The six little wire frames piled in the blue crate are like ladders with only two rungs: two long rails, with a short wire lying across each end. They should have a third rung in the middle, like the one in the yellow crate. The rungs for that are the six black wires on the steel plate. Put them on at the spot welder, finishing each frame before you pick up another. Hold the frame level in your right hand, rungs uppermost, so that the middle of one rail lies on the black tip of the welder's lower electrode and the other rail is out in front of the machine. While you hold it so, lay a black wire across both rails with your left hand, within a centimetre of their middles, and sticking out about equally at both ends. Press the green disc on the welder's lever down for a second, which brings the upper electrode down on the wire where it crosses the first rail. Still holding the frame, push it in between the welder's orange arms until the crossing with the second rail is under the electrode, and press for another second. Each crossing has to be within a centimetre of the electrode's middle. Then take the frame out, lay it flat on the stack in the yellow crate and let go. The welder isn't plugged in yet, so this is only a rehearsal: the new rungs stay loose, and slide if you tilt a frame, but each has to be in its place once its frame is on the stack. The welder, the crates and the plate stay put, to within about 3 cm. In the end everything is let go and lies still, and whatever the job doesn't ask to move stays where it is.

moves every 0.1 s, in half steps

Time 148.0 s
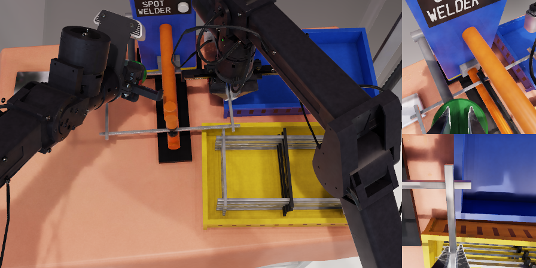C566 R514691356501600497600499509005 L472672362531566568591499459016

R503496503 L494528489490500504500
R503496503 L496528487490500504500
R503498503 L494524489493500504500
R504498501 L496520490493500504500
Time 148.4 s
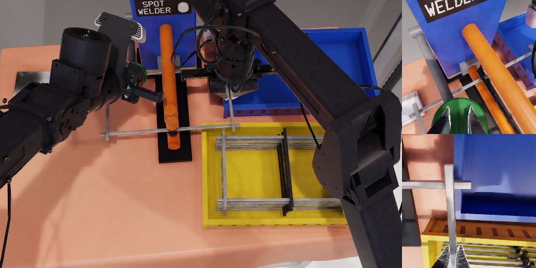C566 R514691357502600498600498509005 L472674362531567567591499459016

L497516492494500503500
L497514492494500503500
L496514493
L497512494
L497490494
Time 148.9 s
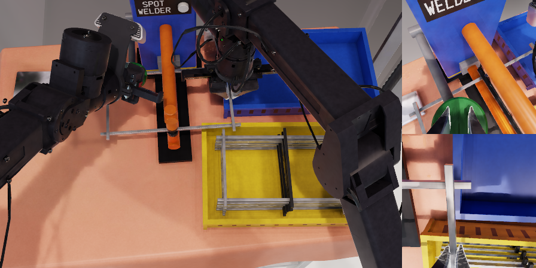C566 R514691357502600499600498509005 L472674362531567567591499459016

L497468494
L499466496
L503462503
R499496484 L496460501507498496500
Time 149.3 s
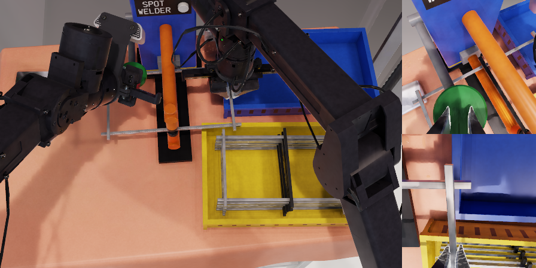C566 R514691357503600499600498509005 L470674359529573562591499459016

R500490472 L490458496510498496500
R500490441 L473450479511494494509
R497492415 L457444466511492494509
R494494401 L448436459514490494512
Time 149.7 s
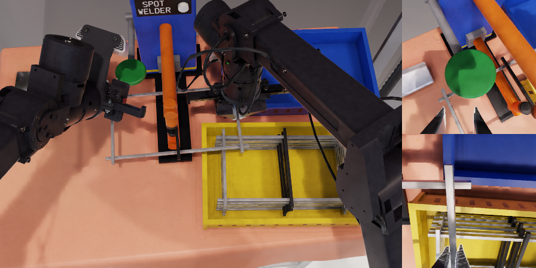C566 R517689343505600498599495511005 L463672350526576560592499462026

R494496401503502506496 L449426466518488493508
R497500401500504506496 L450424468518488493510
R498500400500504506496 L450428468518488493507
R517502415 L466438480517492494506
